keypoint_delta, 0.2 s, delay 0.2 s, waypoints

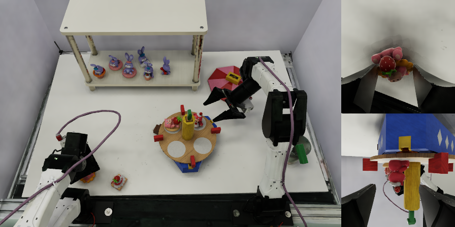R 149 815 516, -65 72 -25, 36 0 -93, 70. L -319 914 318, -21 90 38, 87 -1 49, 56. Camera 942, -1 85 53, 100 1 0

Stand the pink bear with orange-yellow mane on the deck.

R502497501498500508510512504 L501490495494500500502500504
